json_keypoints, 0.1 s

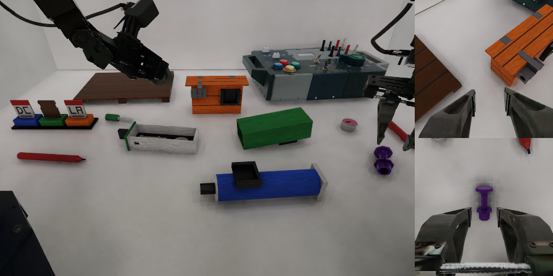R 234 -300 58, 0 0 -100, -48 -88 0, 35. L 422 133 103, 61 -49 -63, -63 -77 -1, 29. Camera -111 29 324, 80 1 -60, 0 -100 -1
{"right": {"points": [234.6, -300.3, 178.2, 247.5, -276.3, 58.2, 221.2, -324.2, 58.2]}, "left": {"points": [349.4, 191.1, 178.8, 406.6, 113.8, 103.0, 437.7, 151.7, 103.7]}}

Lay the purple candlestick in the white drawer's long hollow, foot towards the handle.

{"right": {"points": [234.4, -299.6, 172.8, 247.1, -275.7, 52.8, 220.9, -323.3, 52.9]}, "left": {"points": [349.4, 191.5, 179.0, 406.8, 114.4, 103.2, 437.6, 152.0, 103.8]}}
